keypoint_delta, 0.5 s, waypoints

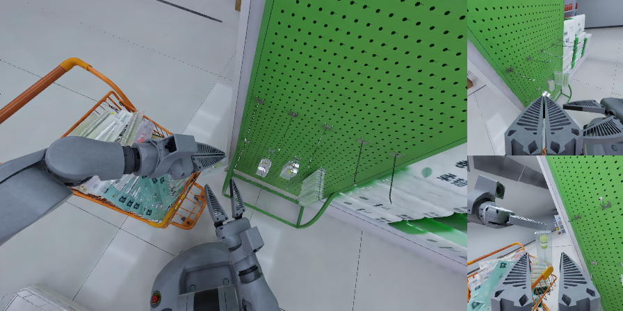R 3 586 160, -34 -3 94, 87 37 33, 80. L 1 510 231, 74 59 33, 29 17 -94, 1. Base. Camera 1431, 7 91 42, 100 -8 0

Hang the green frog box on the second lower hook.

R487498518512510507499495497 L500500500499499504501501496 B500500500
